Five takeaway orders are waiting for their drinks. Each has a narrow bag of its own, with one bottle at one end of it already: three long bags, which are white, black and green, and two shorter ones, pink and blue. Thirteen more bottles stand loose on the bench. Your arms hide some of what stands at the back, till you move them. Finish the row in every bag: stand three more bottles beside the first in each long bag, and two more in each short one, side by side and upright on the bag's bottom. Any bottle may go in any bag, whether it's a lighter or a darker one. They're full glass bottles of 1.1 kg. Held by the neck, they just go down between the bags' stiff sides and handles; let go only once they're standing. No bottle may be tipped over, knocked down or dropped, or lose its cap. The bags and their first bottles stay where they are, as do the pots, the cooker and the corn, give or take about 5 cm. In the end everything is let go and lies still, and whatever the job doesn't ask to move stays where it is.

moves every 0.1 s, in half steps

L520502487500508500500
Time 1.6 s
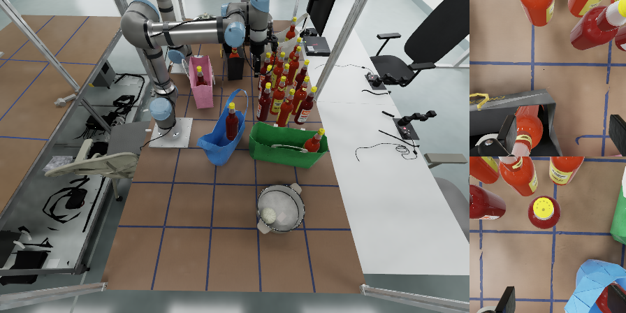C559 R528660474504600499503499400087 L523667578512599498502498400087

L567508458500530498500
L628518417500556494500
L677532375500580490500
L696548355500590488500
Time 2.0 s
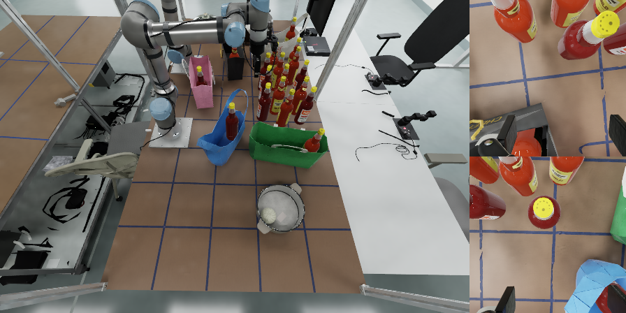C559 R528660474504600499503499400087 L535669570513599496483498402087

L673550365502580490500
L623540401502558492500
L574526436500536494500
L539514465500520496500
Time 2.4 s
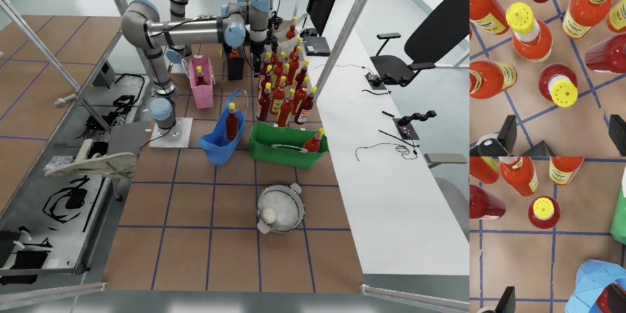C559 R528660474504600499503499400087 L551675557515599492457500410087

L520506481500510498500
L510502490
L506500494
L504498498
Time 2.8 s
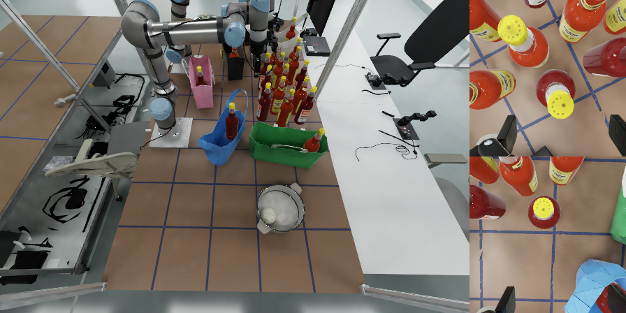C559 R528660474504600499503499400087 L553675556515598492454500411087

hold
hold
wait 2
R504504500500498498500
R514512502504496494500
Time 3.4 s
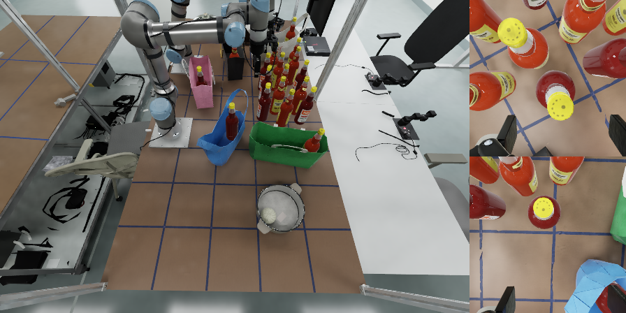C559 R528660474504600499503499400087 L554675555516598492454500411087

R530524505506492486500
R546536509509486476500
R560546510513480466500
R568552512515476458500
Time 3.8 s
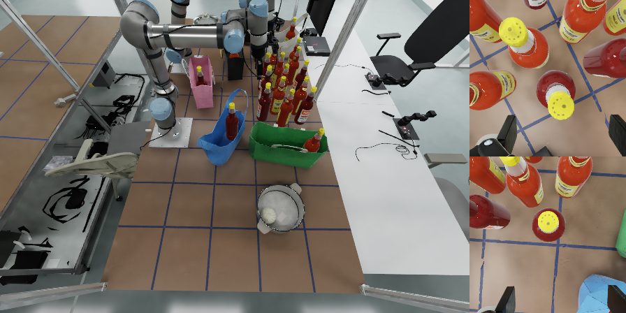C559 R533664475512599503508502400087 L553675556516598492454500411087

R572554512515472452500
R568552512513470448500
R562546512511468446500
R550538511509468448500
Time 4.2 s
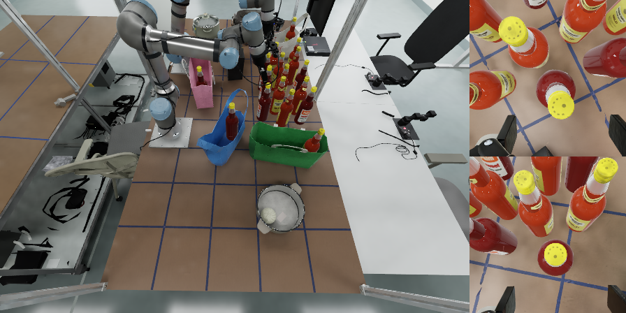C559 R542670476532594511521504402087 L553675556515598492454500411087

R538530509505470452500
R526522507503474458500
R518514506501482468500
R510508504501488478500
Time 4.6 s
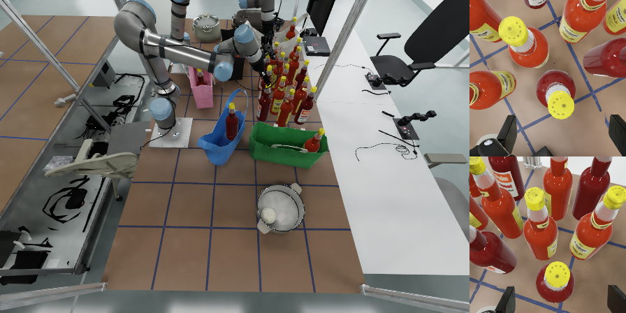C559 R546674477546587517532501405087 L553675556515598492454500411087

R506502502500494488500
R502500502500496494500
hold
hold
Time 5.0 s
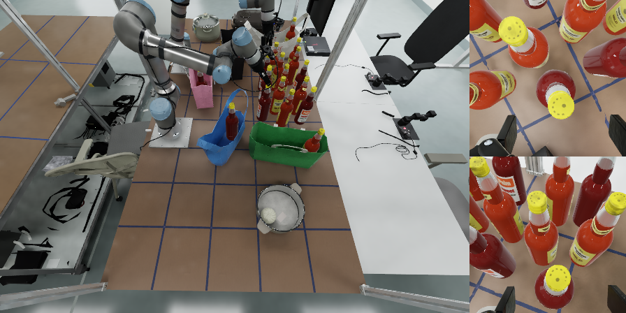C559 R546674477549585518534500406087 L553675556515598492454500411087

hold
hold
hold
hold
R502512500500500500478 L500510498500500500479
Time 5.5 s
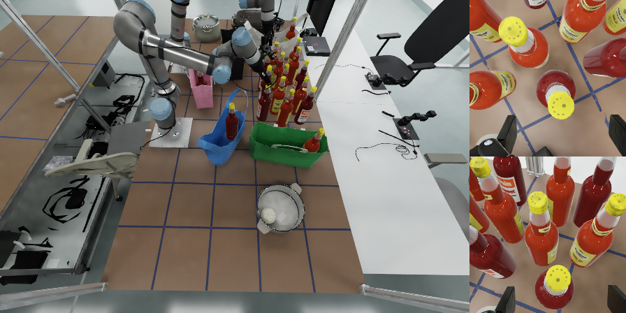C559 R546674477549585518535500406087 L553675556516598492454500411087

R504524502500500500478 L502520498500500500479
R508534502500500500478 L502530498500500500479
R510544504 L502540498
R510550504500500500492 L502542498500500500488
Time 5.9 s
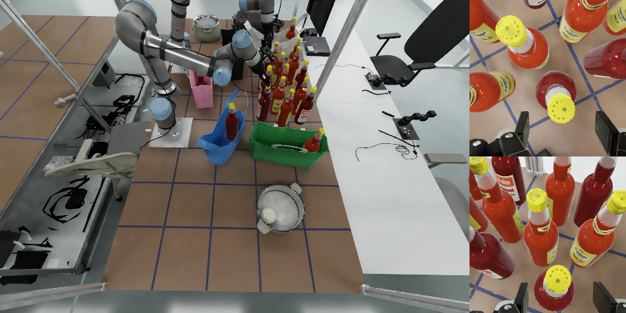C559 R547677478550585518535500406065 L554678555516598492454500411066

R510552506 L504544498
R508542504 L502536498
R508542504 L502538498
R510542504 L502538498
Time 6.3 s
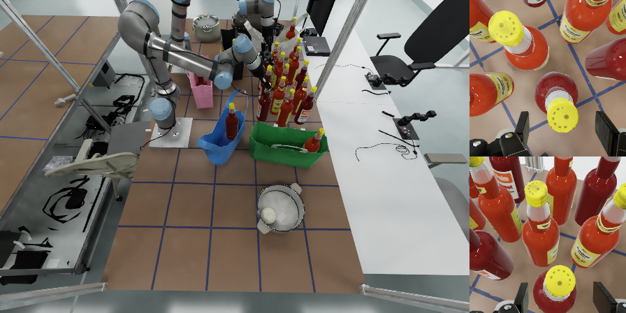C559 R548682478550585518535500406065 L554682555516598492454500411066

R510546504 L504542498
R512550504 L504546498
R512552504 L504548498
R512552506 L504548498
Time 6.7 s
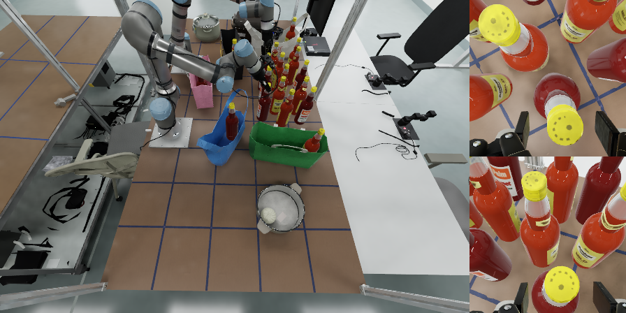C559 R549687478550585518535500406065 L555687555516598492454500411066

R510546504 L502542500
R508546504 L502542500
R508546504 L502542498
R508542504 L502538498
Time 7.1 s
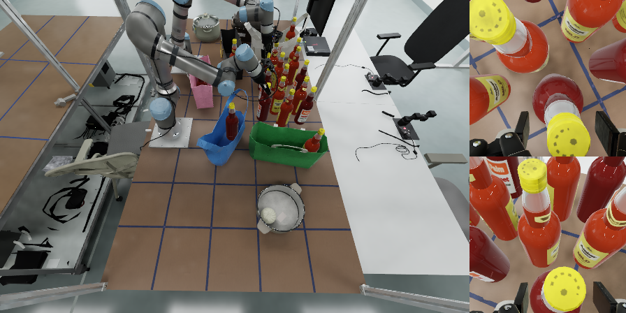C559 R550692479550585518535500406065 L555692555516598492454500411066

R506536504 L502532498
R506530504 L502526500
R504520502500500502460 L500518500500498502460
R502514502500500502460 L500512500500498502460
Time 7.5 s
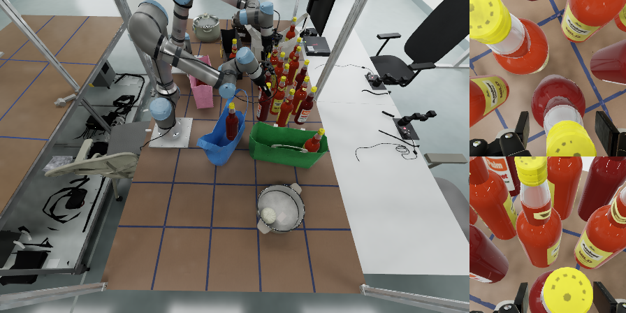C559 R551696479550585518535500406065 L555695554516598492454500411066

R502510500500500502460 L500508500500498502460
R500506500 L500506500
R500504500500500500460 L500504500500500500460
R500504500500500500461 L500502500500500500460
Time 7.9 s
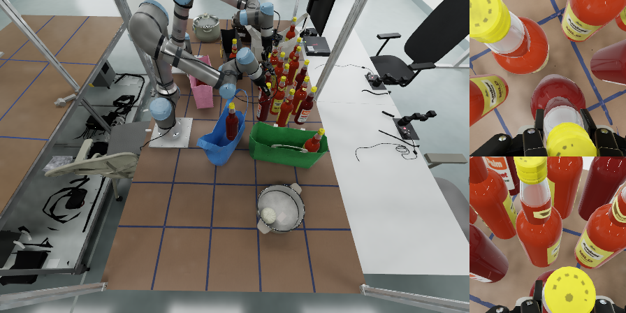C559 R551696479549585518535500406038 L555695554515598492454500411037

R500504500500500500462 L500502502500500500462
R500504500500500500462 L500502502500500500462
L500502500500500500462
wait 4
R498488500 L498490504
R498474498 L498478506500502500490
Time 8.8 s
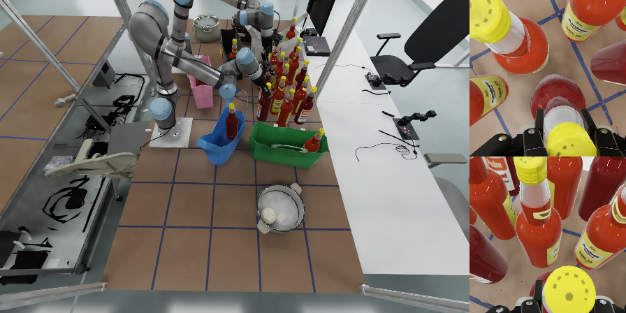C559 R551696479549585518535500406037 L555695554515598492454500411037

R498446492 L492456518500504500490
R500416486 L487432532500506500490
R501380470 L479402557500510498490
R499358456500498498490 L472382579500512498490
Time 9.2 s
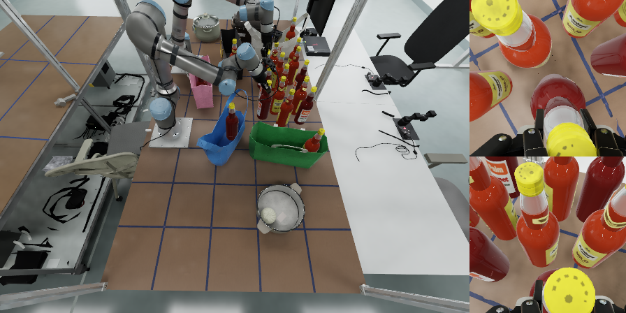C559 R551689478548586518535500406037 L554690558514599492452500412037

R496348438 L463374599500514498490
R494344424 L457370613500514498490
R494378438 L466398591500512498490
R492382428500498498490 L462400595498512498490
